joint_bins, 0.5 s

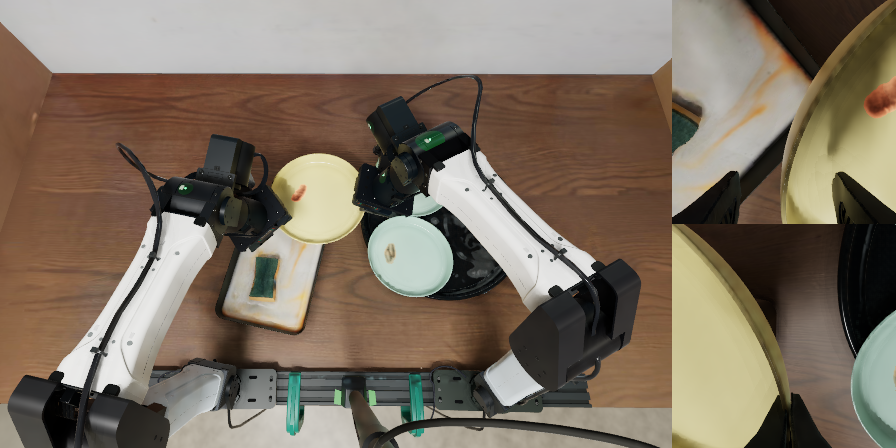R joints 29 105 91 -63 -17 41, 325 -16 156, 5 36 -93, -17 -92 -36, 3. L joints -12 82 65 -57 16 -49, 289 146 157, 22 -31 -92, 54 -75 38, 45. Camera 65 35 786, 34 0 -94, 1 -100 0

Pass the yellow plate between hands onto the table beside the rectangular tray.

128 128 128 128 128 128 0 128 128 128 128 128 128 107
